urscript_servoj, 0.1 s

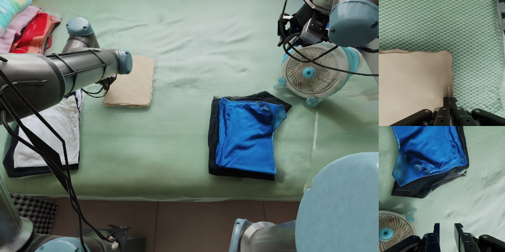R joints 73 -86 98 -116 -79 7, 603 -279 342, 29 11 -95, 35 91 21, 25. L joints 86 -54 94 -129 -85 -5, 655 398 46, -1 8 -100, -2 100 8, 4. Camera 79 0 814, 45 2 -89, 2 -100 -1
servoj([1.2725, -1.5015, 1.7039, -2.0230, -1.3789, 0.1235]) # right
rq_move(183) # right
servoj([1.4946, -0.9359, 1.6385, -2.2578, -1.4874, -0.0913]) # left
rq_move(244) # left

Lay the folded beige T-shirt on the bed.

rq_move(181) # right
servoj([1.3453, -1.0241, 1.6287, -2.0854, -1.1929, -0.2597]) # left
rq_move(254) # left
